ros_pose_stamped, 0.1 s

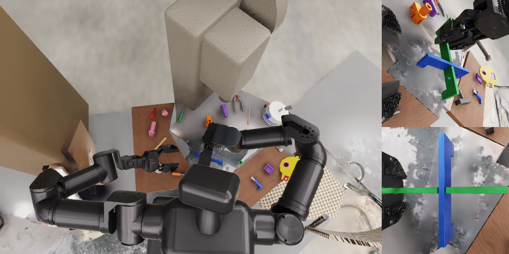R 358 -42 78, 12 -11 -99, 27 96 -7, 8. L 280 125 89, 25 -84 -48, -93 -6 -37, 53. Camera 20 58 1302, 32 1 -95, 6 -100 1
right_pose: {position: {x: 0.3578, y: -0.0421, z: 0.0776}, orientation: {x: 0.133, y: 0.988, z: -0.045, w: 0.067}}
right_gripper: {position: 0.0082}
left_pose: {position: {x: 0.2800, y: 0.1253, z: 0.0887}, orientation: {x: 0.560, y: -0.652, z: 0.466, w: 0.209}}
left_gripper: {position: 0.0531}

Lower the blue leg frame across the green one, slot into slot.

right_pose: {position: {x: 0.3533, y: -0.0233, z: 0.0766}, orientation: {x: 0.089, y: 0.990, z: -0.023, w: 0.104}}
right_gripper: {position: 0.0000}
left_pose: {position: {x: 0.2850, y: 0.1705, z: 0.0875}, orientation: {x: 0.629, y: -0.616, z: 0.380, w: 0.283}}
left_gripper: {position: 0.0548}
